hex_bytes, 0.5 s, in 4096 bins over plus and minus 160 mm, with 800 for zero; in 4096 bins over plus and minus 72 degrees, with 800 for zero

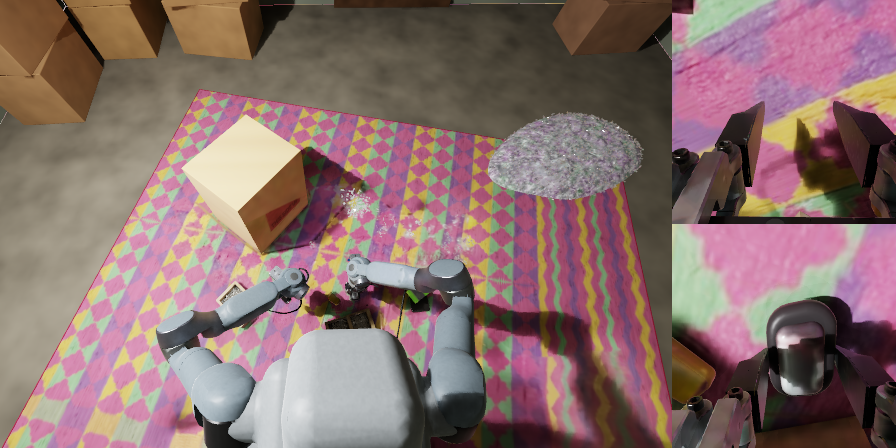R 99 1412 348, 0 100 -4, 99 0 12, 43. L -168 1335 317, -11 99 8, 62 0 78, 44. Camera 1440, 1 90 44, 100 -1 0

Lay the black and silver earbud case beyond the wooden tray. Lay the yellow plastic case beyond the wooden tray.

80B8028477FF7F87FE7278507B87FB7FF8008008F7
